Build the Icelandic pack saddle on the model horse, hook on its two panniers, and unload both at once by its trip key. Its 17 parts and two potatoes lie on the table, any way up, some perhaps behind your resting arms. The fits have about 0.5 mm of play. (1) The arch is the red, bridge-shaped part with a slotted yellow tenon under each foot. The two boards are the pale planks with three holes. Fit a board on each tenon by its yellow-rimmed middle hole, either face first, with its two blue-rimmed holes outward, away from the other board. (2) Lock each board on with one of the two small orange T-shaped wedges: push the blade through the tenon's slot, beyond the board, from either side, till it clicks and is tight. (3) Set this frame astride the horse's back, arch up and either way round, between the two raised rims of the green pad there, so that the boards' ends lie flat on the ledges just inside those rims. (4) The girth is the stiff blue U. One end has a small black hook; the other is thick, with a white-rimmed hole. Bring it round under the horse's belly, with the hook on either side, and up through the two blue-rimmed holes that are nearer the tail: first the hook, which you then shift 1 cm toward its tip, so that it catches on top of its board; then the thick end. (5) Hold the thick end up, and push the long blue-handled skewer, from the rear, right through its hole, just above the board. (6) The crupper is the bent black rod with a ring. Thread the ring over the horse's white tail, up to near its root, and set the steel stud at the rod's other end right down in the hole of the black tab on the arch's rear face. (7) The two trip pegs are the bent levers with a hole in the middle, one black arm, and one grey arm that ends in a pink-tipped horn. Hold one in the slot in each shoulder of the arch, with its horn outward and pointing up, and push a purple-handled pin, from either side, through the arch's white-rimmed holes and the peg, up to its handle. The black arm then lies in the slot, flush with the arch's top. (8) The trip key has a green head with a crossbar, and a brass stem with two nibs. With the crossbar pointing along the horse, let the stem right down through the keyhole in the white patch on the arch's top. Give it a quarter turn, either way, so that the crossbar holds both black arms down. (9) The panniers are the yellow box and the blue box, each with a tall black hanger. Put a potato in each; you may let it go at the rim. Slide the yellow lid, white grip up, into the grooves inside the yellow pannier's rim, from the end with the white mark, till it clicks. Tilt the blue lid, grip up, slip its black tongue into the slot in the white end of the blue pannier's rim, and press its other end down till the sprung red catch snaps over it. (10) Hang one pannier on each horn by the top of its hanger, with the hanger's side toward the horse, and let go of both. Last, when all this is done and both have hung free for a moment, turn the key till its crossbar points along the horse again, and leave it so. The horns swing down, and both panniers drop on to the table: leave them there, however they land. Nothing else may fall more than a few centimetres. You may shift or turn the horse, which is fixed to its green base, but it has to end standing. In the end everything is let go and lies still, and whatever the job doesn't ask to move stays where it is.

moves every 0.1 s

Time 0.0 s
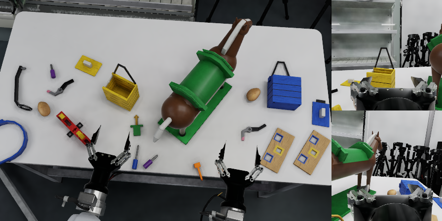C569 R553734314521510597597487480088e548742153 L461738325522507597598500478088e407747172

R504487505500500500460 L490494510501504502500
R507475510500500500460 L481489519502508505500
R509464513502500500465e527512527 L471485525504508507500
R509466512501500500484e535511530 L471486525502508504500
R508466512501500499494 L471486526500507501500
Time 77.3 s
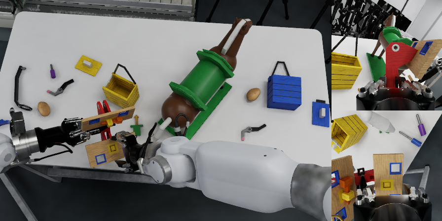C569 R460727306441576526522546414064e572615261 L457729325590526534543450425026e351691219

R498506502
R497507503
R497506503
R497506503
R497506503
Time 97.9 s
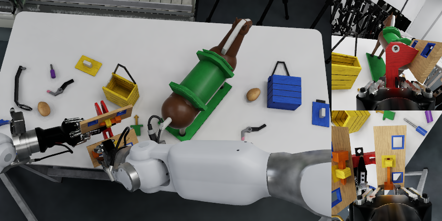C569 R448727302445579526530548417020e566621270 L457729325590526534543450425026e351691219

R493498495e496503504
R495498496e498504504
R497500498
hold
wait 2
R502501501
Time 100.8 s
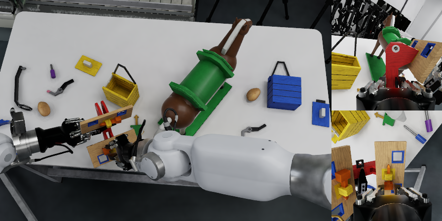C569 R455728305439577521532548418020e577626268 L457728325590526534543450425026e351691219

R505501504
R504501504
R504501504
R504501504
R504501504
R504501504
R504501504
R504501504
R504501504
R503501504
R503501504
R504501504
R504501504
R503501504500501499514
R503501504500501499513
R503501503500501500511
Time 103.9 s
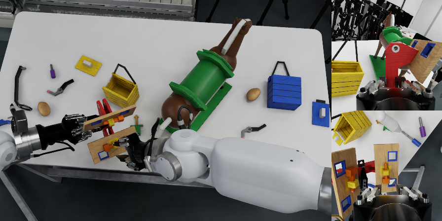C569 R463719304439577521531548418031e585623260 L458726328587531537547464420026e351691220

L510479514515501512490
L511480512515502512490
L510480514516502512490
L510481514516502511490
L510480514515501511490e502498513
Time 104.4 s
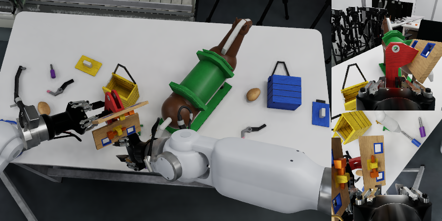C569 R463719304440577521531547418031e585623260 L462718335581538545550497413026e353692225

L510481515515501512490e502497515
L511481514516502513490
L511482514515501512490
L511481514515501512490
L511481513515502512490
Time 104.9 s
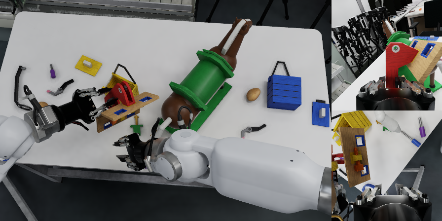C569 R463719304440577521531547418031e585623259 L466710343573542555545532416026e355692233

L511481514516502512490
L511482514515501512490
L511482514515501512490e505492518
R511490498497505501510 L511483512514501511490e504490516
R522480496494510503510 L509486511512501510490
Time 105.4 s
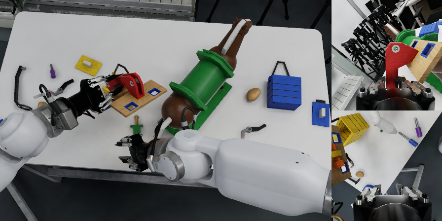C569 R466717303440577522526545414037e588623257 L470702350565541564533560428026e357691241

R522477496494510504507 L508488509510501508490
R521478495494510502500 L508488509510501508490
R523476496493511502500 L508487510511501509490
R520476498494510502500 L508488509510501508490
R520476499494510501500 L507488509510501508490
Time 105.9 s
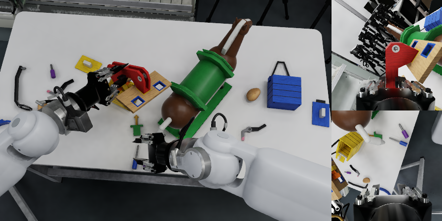C569 R478706301441578523507534406040e599623244 L473696355560538570522577440026e360689247

R521473499493511500500 L508488510511501509490e504490512
R518475502494510501500e506489476 L508489509510501508490e503489511
R517474506494510500500e501485477 L508488509511501509490
R521473507492512499500 L508486511512501510490
R516475508495510500500 L508488509509501507490
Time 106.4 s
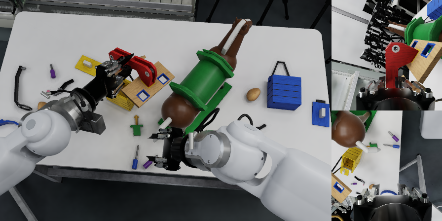C569 R488694300446581523489520403040e601619233 L477691359556533576508589455026e362686252

R515475511494511500500e491480481 L507489510510501508490
R517473513491512499500e484472480 L506488512512500510490
R516475516495510499500 L506489509509500507490
R513477519494510500500 L506489509509500507490
R512475521491511501500e478477493 L506488512512500509490
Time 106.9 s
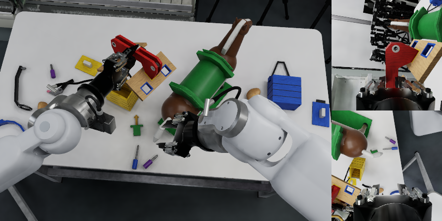C569 R495683305450584519471505404040e596611228 L480686364552526581495596472026e365684257

R510476523494510501500e474474491 L507489510510501508490
R510479528496510501500 L506490509509501508490
R507482532494510503500 L505488510510500508490
R506481536494510504500e474485509 L507489510510500508490
R504489523497506503500e474483500 L504493506506500505490
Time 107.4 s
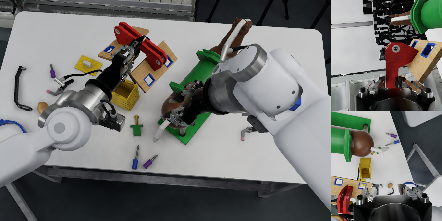C569 R498674318449584518456493410040e585602229 L483681368550520585481597488026e368681261

R503492526499506503500 L501496503
R501493532498507505500 L499497502
R501494539498508505500e479495516 L500497502
R502496527499505503500e476490507 L500497501
R501499528501505503500 L500498501e501507500
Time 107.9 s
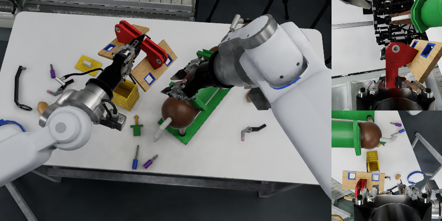C569 R498671331444580522448487415040e576598234 L483681369549519585480597489026e368681261

R499499535502506506500 Le501508500
R499502537501506506500e486501517
R499501526501504504500e482497510
R500502522501504503500
R499503521501503504500
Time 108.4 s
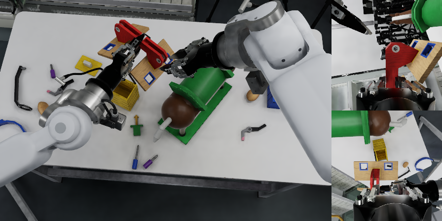C569 R498671345439574528443484419040e571599240 L483680369549519585481598489026e368682262

R500505520501503503500
R500503516501502503500e491500507
R499501513501502502500e489498505
R500503511 Le501508500
R500502510501501501500 Le501509500
